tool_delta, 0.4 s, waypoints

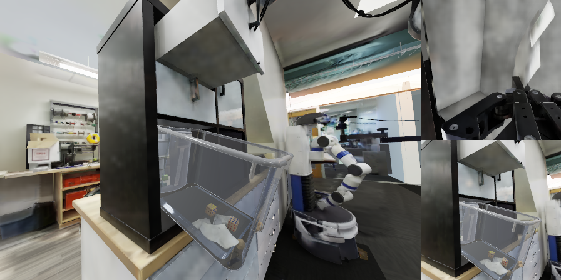R -23 -362 492, -67 69 28, 60 72 -34, 2. Camera 243, 0 -4 100, 100 6 0

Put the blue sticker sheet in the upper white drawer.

R502518508495496515498
